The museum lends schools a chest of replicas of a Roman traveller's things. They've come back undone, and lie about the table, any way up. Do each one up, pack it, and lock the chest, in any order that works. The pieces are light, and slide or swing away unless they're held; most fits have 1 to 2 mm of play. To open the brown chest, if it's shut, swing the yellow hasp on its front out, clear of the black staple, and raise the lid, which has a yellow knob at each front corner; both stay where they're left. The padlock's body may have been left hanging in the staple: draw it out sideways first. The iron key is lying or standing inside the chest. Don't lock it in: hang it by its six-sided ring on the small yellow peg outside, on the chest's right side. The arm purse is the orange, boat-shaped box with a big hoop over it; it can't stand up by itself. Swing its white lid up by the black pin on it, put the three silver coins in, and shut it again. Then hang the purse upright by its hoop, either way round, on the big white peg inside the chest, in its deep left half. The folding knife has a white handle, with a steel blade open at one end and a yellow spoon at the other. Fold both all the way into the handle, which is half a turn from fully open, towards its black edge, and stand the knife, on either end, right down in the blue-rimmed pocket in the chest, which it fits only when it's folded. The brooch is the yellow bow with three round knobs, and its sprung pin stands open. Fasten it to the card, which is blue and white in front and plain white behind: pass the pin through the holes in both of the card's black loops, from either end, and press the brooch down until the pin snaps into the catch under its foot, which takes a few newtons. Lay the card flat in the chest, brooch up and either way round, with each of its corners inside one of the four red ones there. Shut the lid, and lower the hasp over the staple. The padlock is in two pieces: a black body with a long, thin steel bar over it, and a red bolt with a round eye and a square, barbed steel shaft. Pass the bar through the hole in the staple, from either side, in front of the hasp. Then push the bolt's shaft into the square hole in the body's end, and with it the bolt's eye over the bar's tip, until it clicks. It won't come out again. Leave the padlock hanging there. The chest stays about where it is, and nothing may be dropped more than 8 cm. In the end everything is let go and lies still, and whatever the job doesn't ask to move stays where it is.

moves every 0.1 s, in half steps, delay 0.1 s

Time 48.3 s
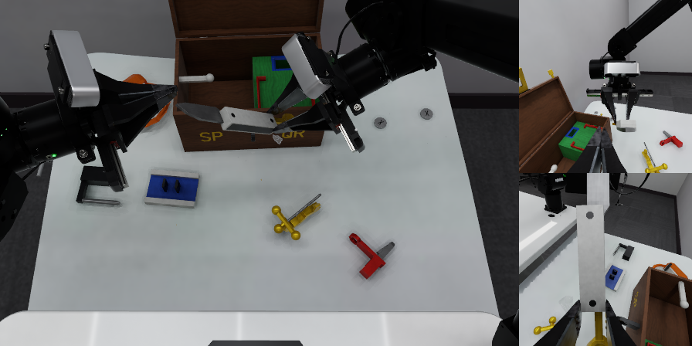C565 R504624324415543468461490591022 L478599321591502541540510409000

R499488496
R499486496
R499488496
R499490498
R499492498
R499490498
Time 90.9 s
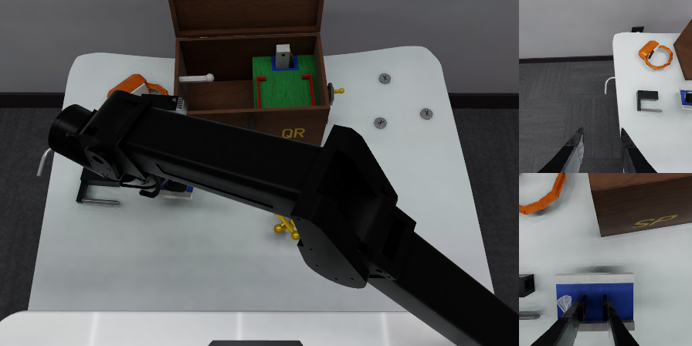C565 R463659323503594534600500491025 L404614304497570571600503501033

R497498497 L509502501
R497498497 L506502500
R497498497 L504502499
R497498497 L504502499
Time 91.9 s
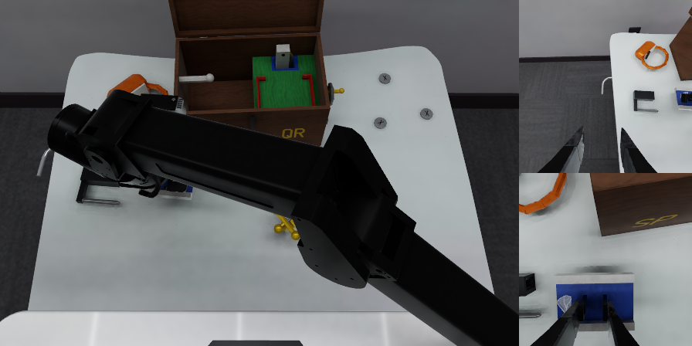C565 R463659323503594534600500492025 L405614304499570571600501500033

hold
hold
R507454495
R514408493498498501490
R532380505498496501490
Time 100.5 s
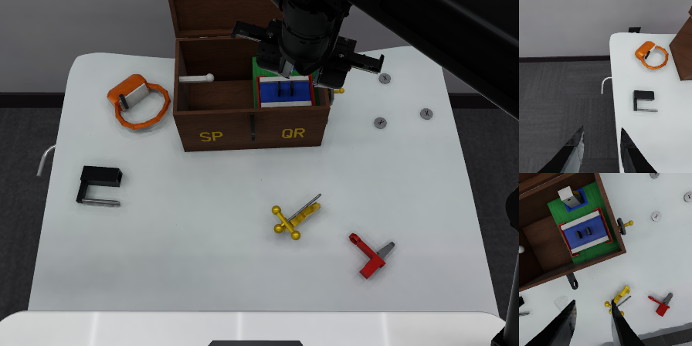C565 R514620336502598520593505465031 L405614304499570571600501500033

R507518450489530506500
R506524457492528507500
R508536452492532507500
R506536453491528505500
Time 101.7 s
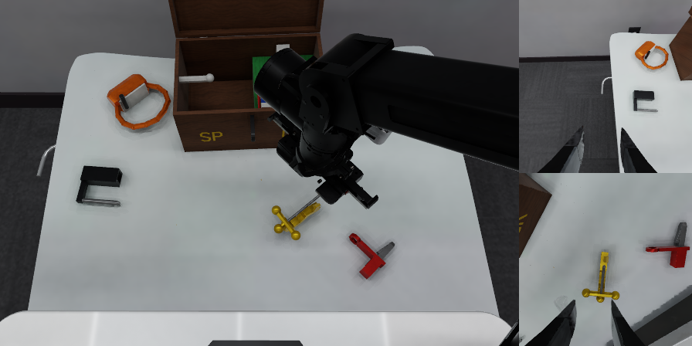C565 R519648314499600502566502425031 L405614304499570571600501500033

R500540494498510501500
R500540494496508501500
R500532494496506501500
R500526496498506501500
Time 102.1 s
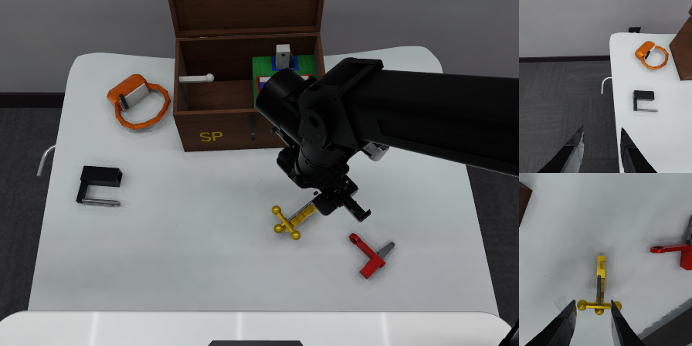C565 R519655313498600502563502422031 L405614304499570571600501500033

R502520495497506499500
R500518496
R502518493
R502518493496504500500
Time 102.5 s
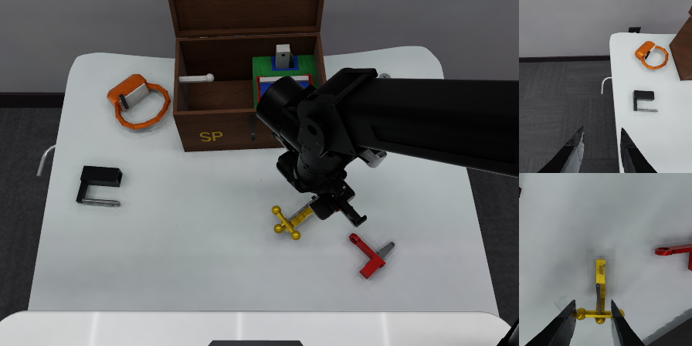C565 R519659313498600502561502421031 L405614304499570571600501500033

R502518493
R502512495
R504506494
R502502495
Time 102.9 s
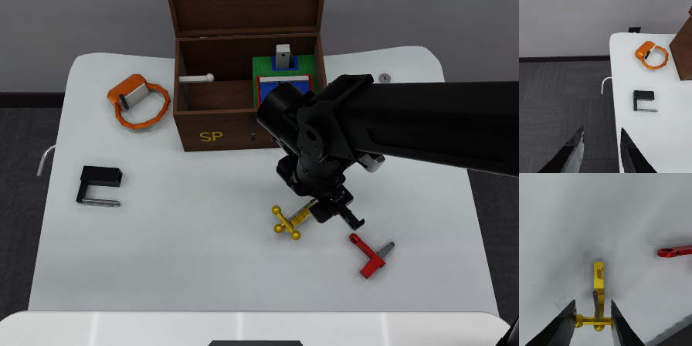C565 R518661313498600501560502420031 L405614304499570571600501500033

R502502495
R502502495
R502502495
R502502495
R502502495
R502502495
R503502497
R503500497
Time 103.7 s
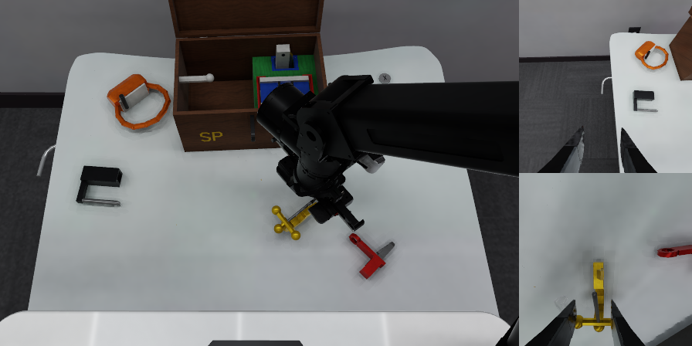C565 R518661313498600500560502420031 L405614304499570571600501500033

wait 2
R501526497
R501552497
R499558498
R497546503
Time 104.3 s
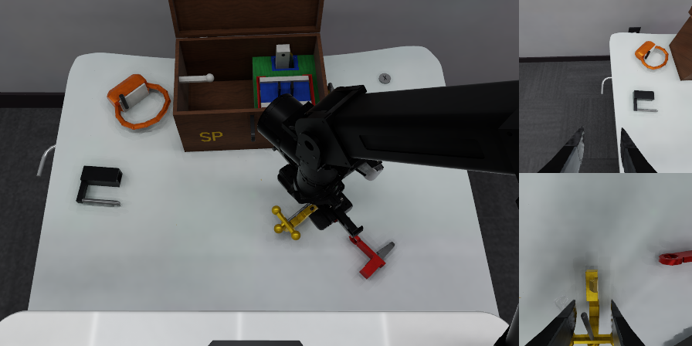C565 R519668311499600499560499420031 L405614304499570571600501500033

R496524506503502501469
R497510503501502502469
R499502503501500502484
R500500500500500500489
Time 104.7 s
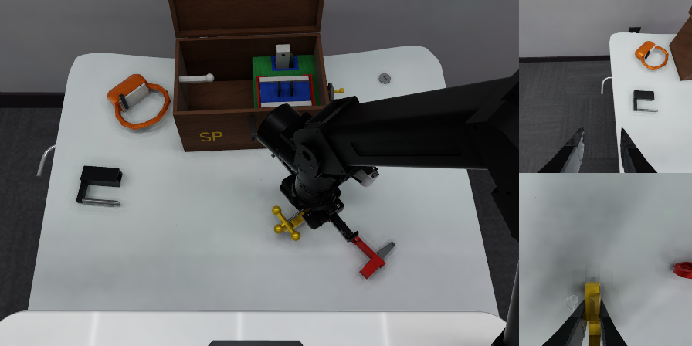C565 R519671312498600499559500419012 L405614304499570571600501500033

R500500500500500500489
R501500502500500500489
R500478500
R500456500
R500440500
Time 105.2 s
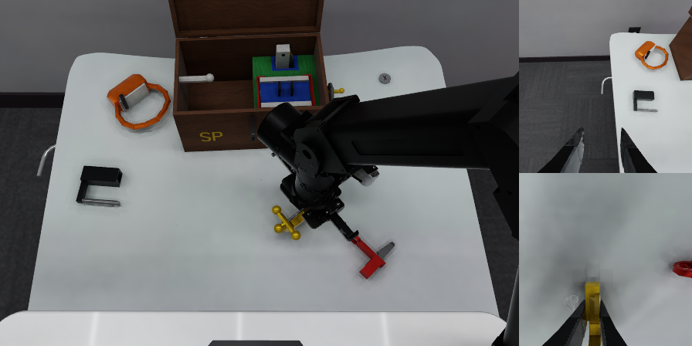C565 R519668312498600499559500419012 L405614304499570571600501500033

R500436500
R501460497
R501484497
R501496497
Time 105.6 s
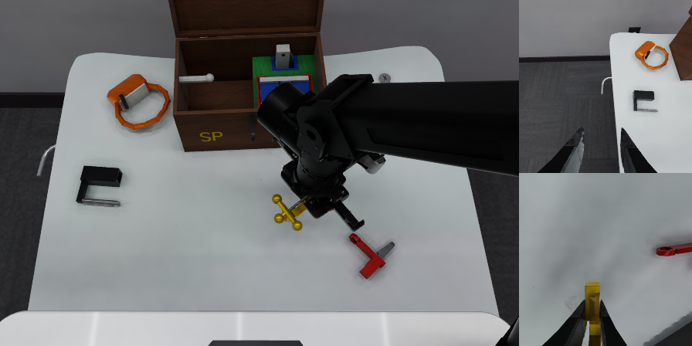C565 R519661312498600499559501419012 L405614304499570571600501500033

hold
hold
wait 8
R500480504512494510490 L517490494495508487500
R499460509523490521490 L534478488492516473500
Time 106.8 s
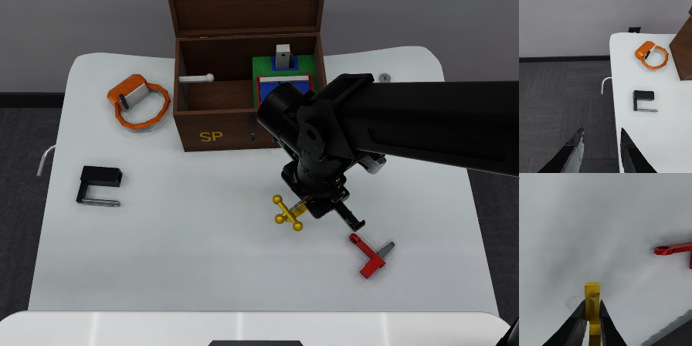C565 R519659312497600501560503420012 L406613303501571570600499499033

R498452518529486528490 L561476497491522465500
R498458522529486528490 L579484507491524463500
R497474516520490518490 L558490508493516475500
R495476517517490517490 L555492511494512477500
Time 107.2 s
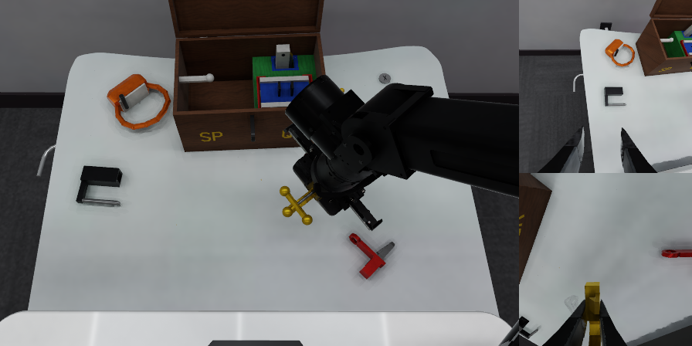C565 R519650314481597517563525426012 L416610304525572565597478487033

R499474520520488520490 L566492518493514475500
R499472520520488520490 L567492520494514472500
R498470522520488520490 L566490523495512474500
R497470520520488520490 L570488527495512474500
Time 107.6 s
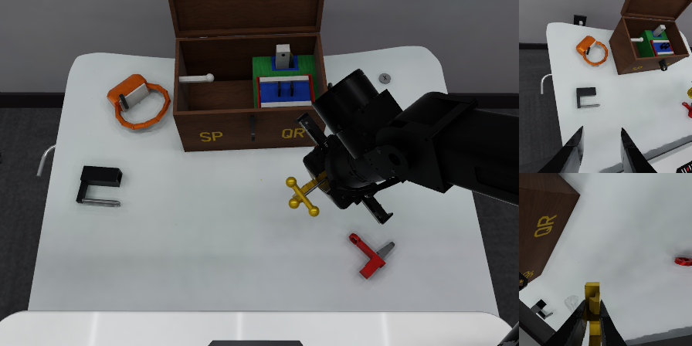C565 R520645316469592525563540433012 L428610307541571558591463481033

R498468522522490520490 L571488529495512474500
R496468523523490521490 L571488529495512474500
R496466523523488521490 L573490531494512472500
R496466523523488521490 L575488530494512472500
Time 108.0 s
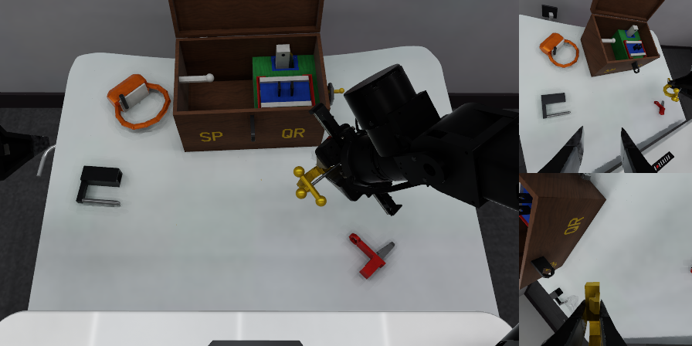C565 R521639319457584534560555442012 L442609312557566550582448475033

R496466523523488521490 L576488532497512474500
R496466523523488521490 L576488532497514474500
R496464523525486521490 L576488532496514472500
R494474517518490515490 L547490519498508482500
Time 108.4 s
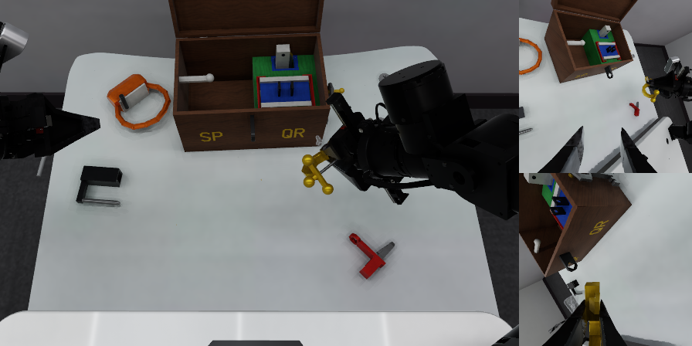C565 R522634322445573541556568453012 L456609318571558541570434471033

R495472517518490515490 L548488521498508482500
R496468518520490518490 L562490524494512479500
R498462522523488521490 L577488529495514474500
R494472517518490515490 L548486521500508483500
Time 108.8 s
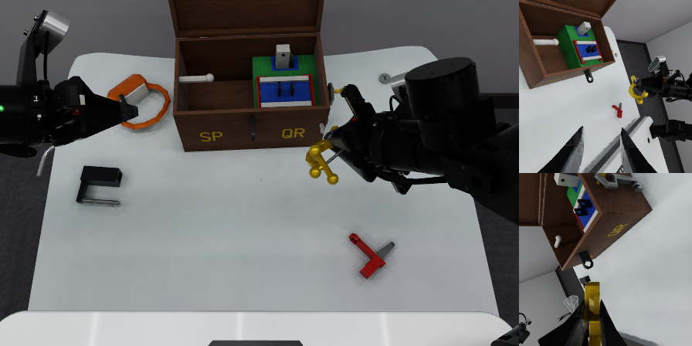C565 R522629325437564544551577462012 L467609321580550534560425471033

R495472517518490515490 L548486521500508483500
R496468518521490518490 L562488524498512477500
R498460522525488523490 L576488527497516474500
R495456521528488524490 L575482530496516472500
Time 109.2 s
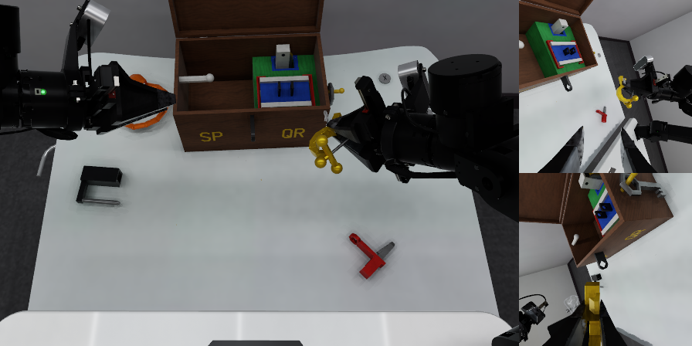C565 R523625327430553547545585471012 L478609325587541527548418470033

R495456521528486524490 L576480527496516472500
R497458520527488522490 L571482525497514474500
R497458520527486522490 L573482524496514472500
R497456520530486523490 L575482525497516469500
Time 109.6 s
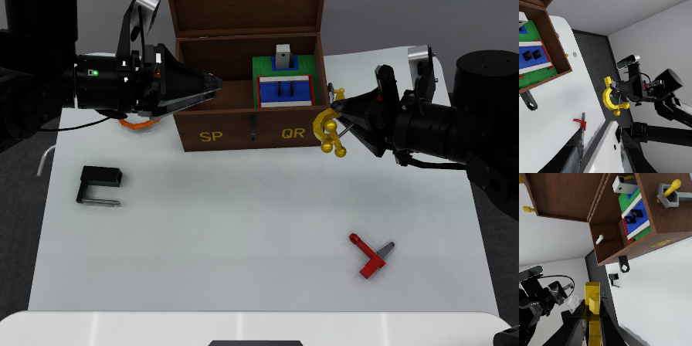C565 R523619330421537549534593485012 L491609330595527517531410471033

R495460517527488520490 L565482521498514473500
R494458517527488522490 L561480514498516471500
R494462517525488523490 L557480511496516472500
R495464515525488521490 L554484508497514474500
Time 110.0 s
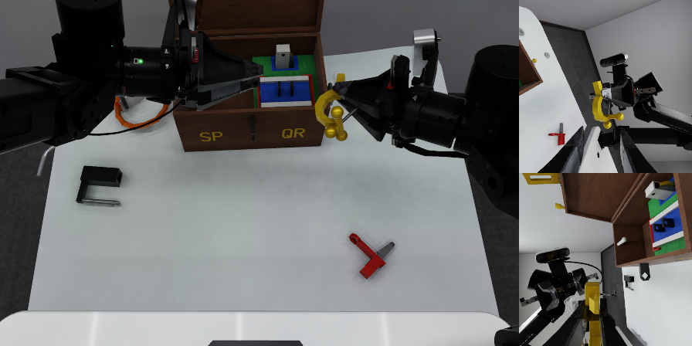C565 R523614334414520547522597499012 L504609334599511506512404473033

R496472508519492512490 L531482503500508483500
R495470508521492516490 L511482502504502492500
R493470511522490520490 L503486501
R493470511524490519490 L501490502
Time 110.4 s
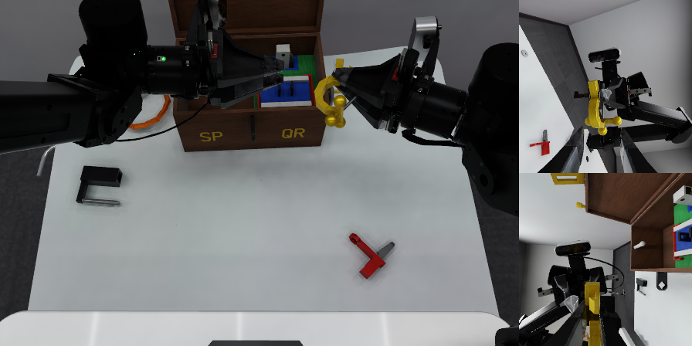C565 R522609336410505544511599511012 L507608334600505503505403474033

R490470508523492517490 L501490502
R488474507520492514490 L501492502
R488478507519494512490 L501492502
R489480506519494512490 L501492502
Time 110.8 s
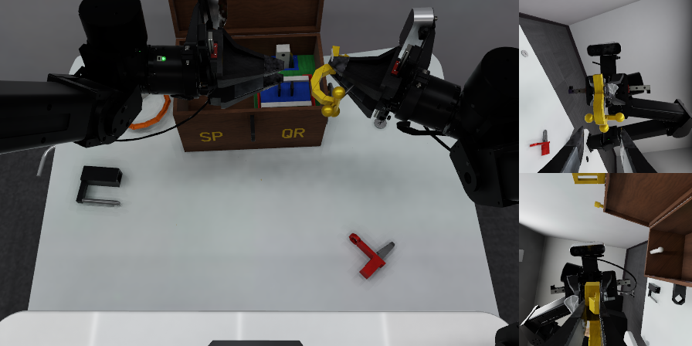C565 R520607338409495541503598519012 L507608334600505503505403474033

R489482506517494513490 L501490502
R491482503515494512490 L501492502
R494484500511496507490 L501492502
R499488498510500503490 L501492502
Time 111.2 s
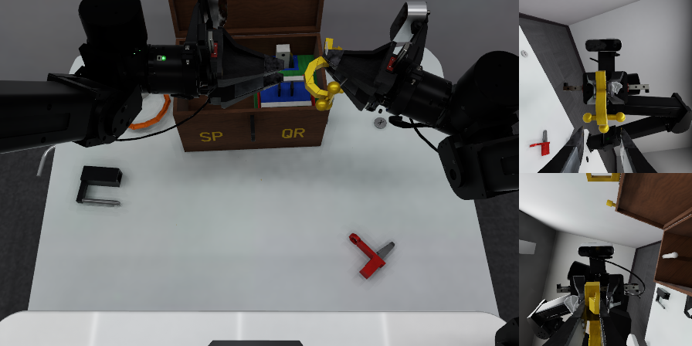C565 R519605339408488538497597524012 L508608334600505503505404474033

R499494498506500500490 L501492502
R501494497506500500490 L500494500
R501496497 L500494500
R501494497506500500490 L500494500
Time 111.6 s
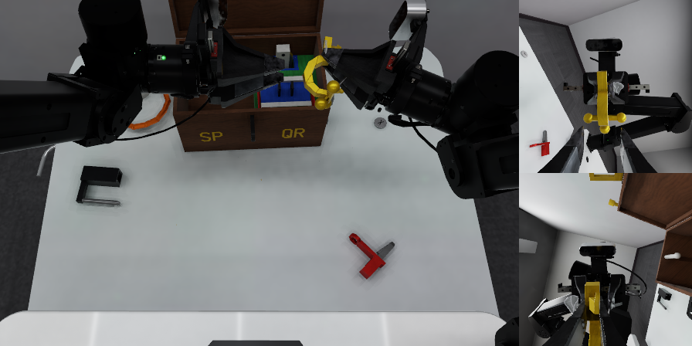C565 R518605339408488537497597524012 L508607334600504503505404474033

R501494497506500500490 L501494502
R501496497506500500490 L501494502
R502496499
R502496499
R502496499
R502496499
R502496499506500500490
R500496500
hold
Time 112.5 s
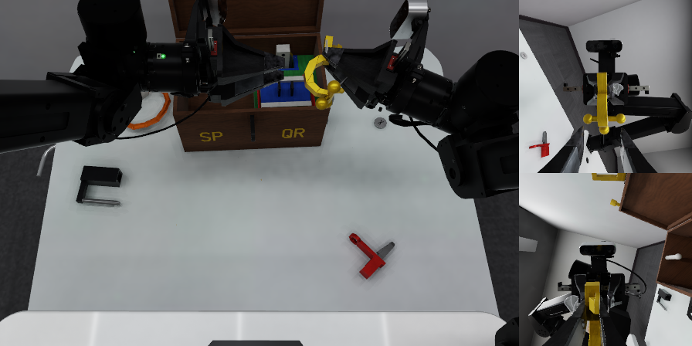C565 R519605338408487537497597526012 L508607335600504504505404473033

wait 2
L515500501499498498500
L527498503499494496500
L529500504498494494500
L522506507496494495500
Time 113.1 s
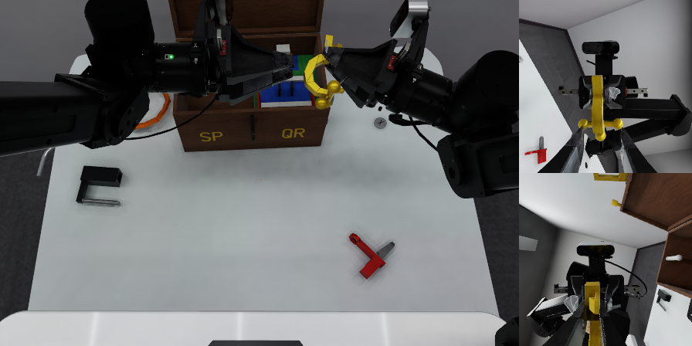C565 R518604338408487537497596527012 L511606334600502506504404472033

L513506506497496497500
L510504505
L512504504
L516508503
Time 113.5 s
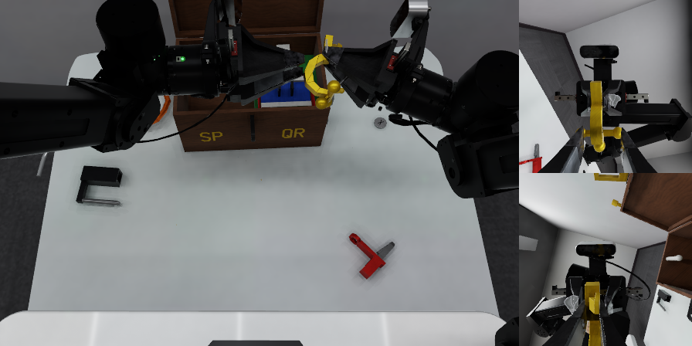C565 R518604338408487537497596527012 L514605335600500507502404472033

L516508503
L514508503
L508508504494498502467
L505510502494498502467
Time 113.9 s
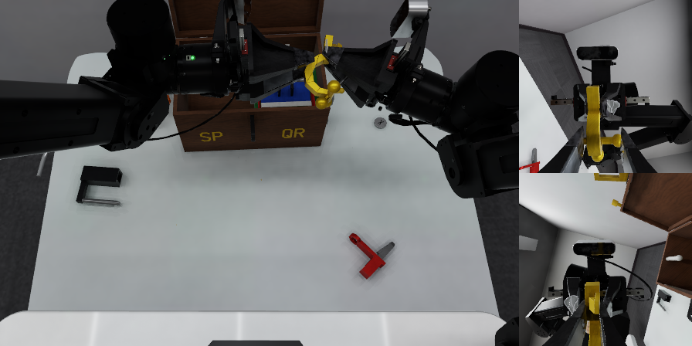C565 R518604338408486537497596528012 L516606336600501508503404472020

L502508499496500501481
R499506498 L501504497498502501489
R499506498 L501504497498502501489
R500506500 L501504497498502501489
R500506500 L501502497
R500506500 L501502497
R500506500 L503502497
R500504500 L501502497
R499504498 L501502497
R499504498 L503502497
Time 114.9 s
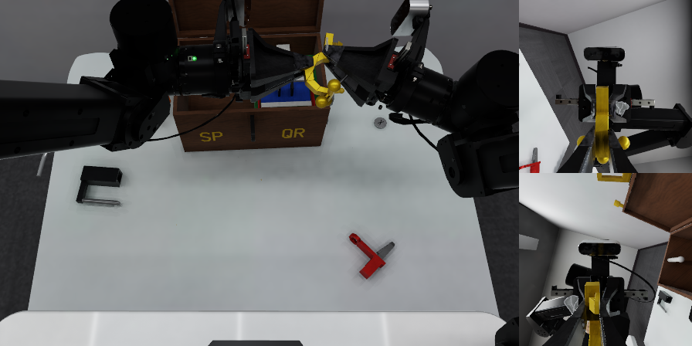C565 R519604338408486537497596528012 L516607336600502509504404474012

R500504500 L503502497
hold
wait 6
R499502498500500500519
R499502498500500500519
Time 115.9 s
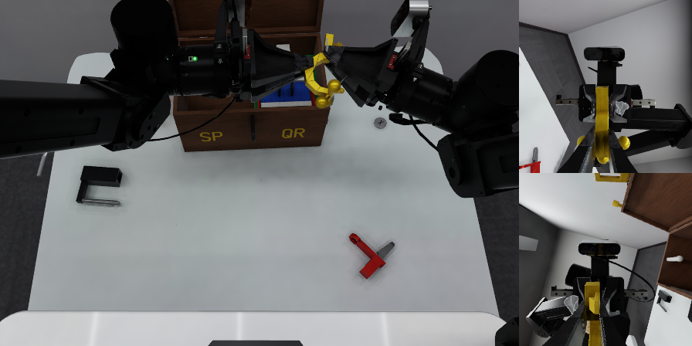C565 R519604338408487537497596527014 L516607336600502508504403474012

R499500498500500500515
R500494500 L493502509
R500492500 L493502509
R500492500 L496500506
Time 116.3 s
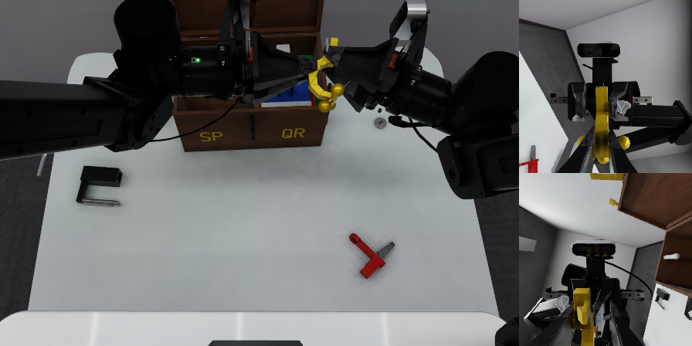C565 R518606338408488537498597526029 L517606335600502506503403474012

R500490500 L496502506
R528494490 L496502506
R556500477 L498502505
R546494481 L498500505
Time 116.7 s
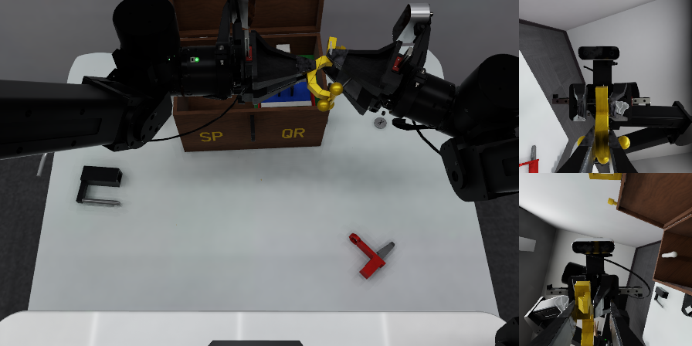C565 R523607336408488537498597526029 L517607335600502506503403475012

R542494480508508497500 L496500506
R550496475514516491500 L496500506
R556500473519524482500 L477500508514502508490
R547502472521526475500 L459502509527508516490
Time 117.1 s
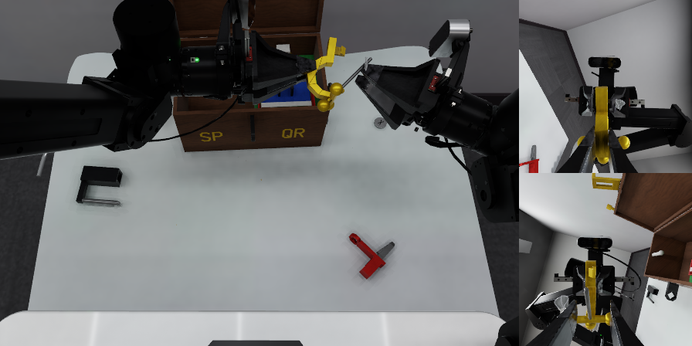C565 R532607331411492544506595530029 L517607335600503505504404473012

R542504474519528470500 L452504514535512519490
R541508478516528468500 L459510515535514521490
R540512477515524465500 L465518515534516524490
R538512477511522462500 L467524514534516524490
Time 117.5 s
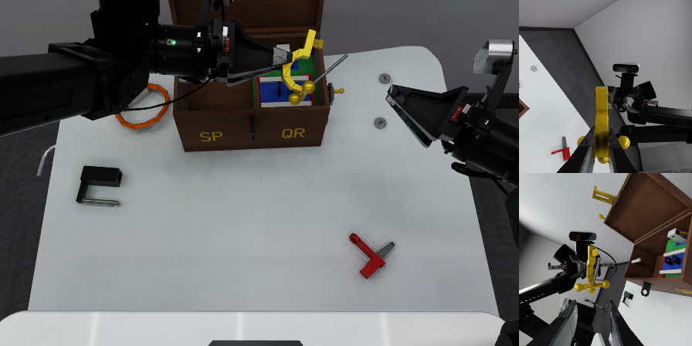C565 R539608325418503557529588538029 L509607339599515500513413452012

R536512476509520460500 L468530516534516522490
R535516474506518459500 L468538516532516522490
R534512477508514459500 L468538518534518522490
R534510477507512457500 L469538520534518524490
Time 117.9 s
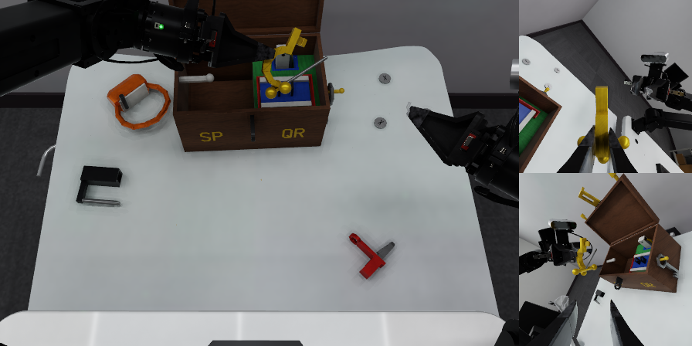C565 R545610320427519566554574539029 L504610344596528495518428433012

R532510477507510457500 L469544520532516524490
R531508476505508456500 L468544518532516524490
R530508478503504456500 L471546519532516522490
R528508479502502454500 L471544519532516522490
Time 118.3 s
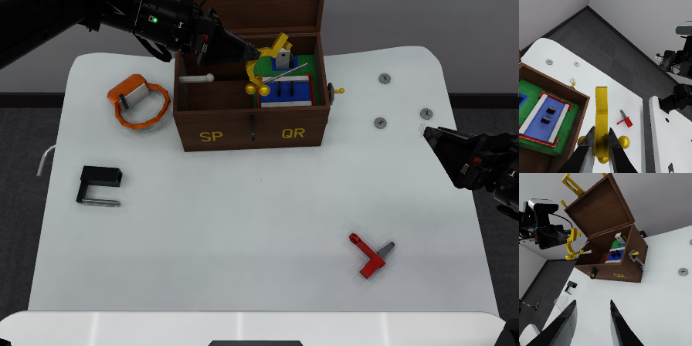C565 R550612315438535570574555538029 L499617349590543494519448417012

R527510481502500454500 L472546521532516522490
R527508481502498454500 L472548521532516522490
R524508485501496457500 L475550520532516522490
R521508488499494458500 L475552520532516522490
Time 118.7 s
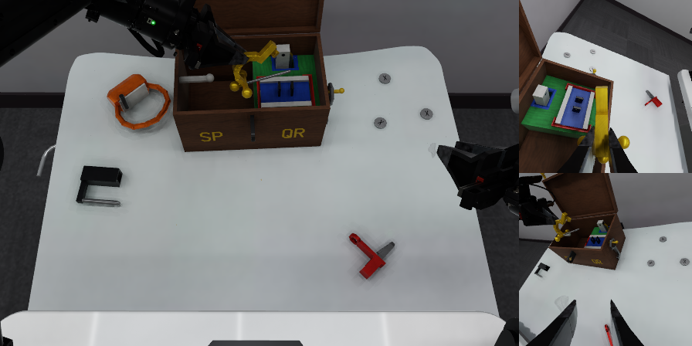C565 R555615310449552568586532540029 L495625353583556496516469406012

R519508493500492460500 L481550518531514521490
R516508496499492464500 L484548514526512518490
R511506500500494472500 L490540512520510514490
R507504506501496478500 L496536506515510512490
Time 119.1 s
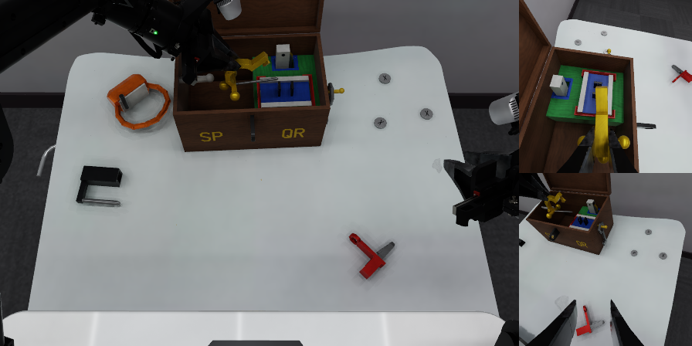C565 R557618308458564564588513545029 L493633357576565501511488401012

R504502511500498483500 L498530501512508508490
R502500512501498487500 L499526498509506507490
R502498512502500489500 L499522498507504508490
R502498512503500490500 L500520500507504506490
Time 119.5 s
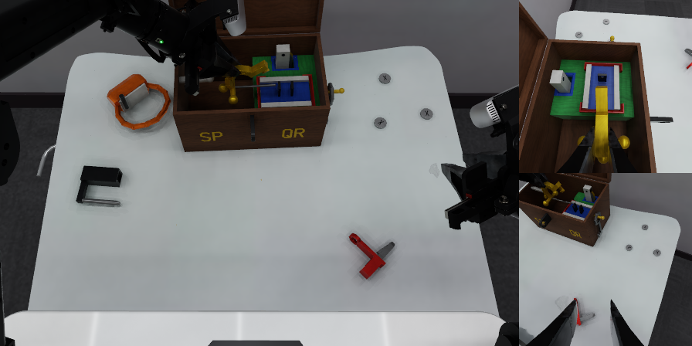C565 R557620309462569562588505547029 L493637357572569503508496400012

R502496512503500490500 L500520500507504506490
R502496512503498490500 L499522498507506506490
R502494510502500495500 L499520496504504505490
R501492508 L498512494
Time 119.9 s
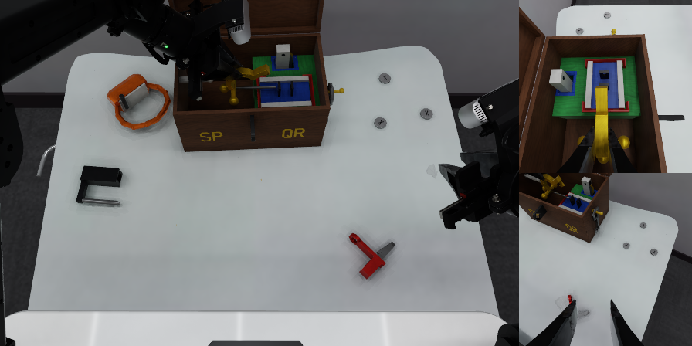C565 R557621309465572560587501549029 L494640358570571505505502400012

R501490508 L496508495
R501490508 L496506495
R503490508 L496506495
R501490508 L496504495
R501490508 L496504495
R501490508 L496504495
R501490508 L496504495
R501490508 L496506495
R501490508 L496504495
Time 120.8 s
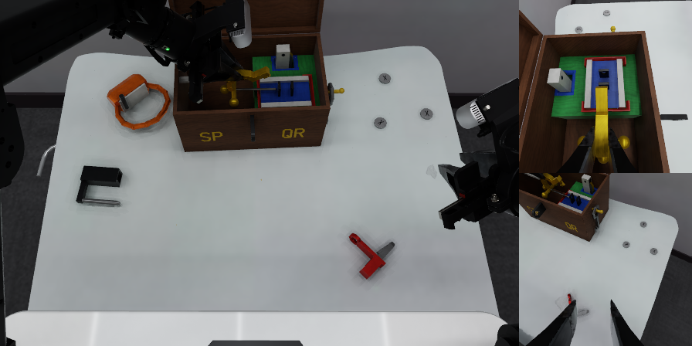C565 R557621309465572560587500550029 L494640358570571505505502400012

R501490508 L497504497
R501490508 L497504497
R502492506 L497504497
R501496502 L497504497
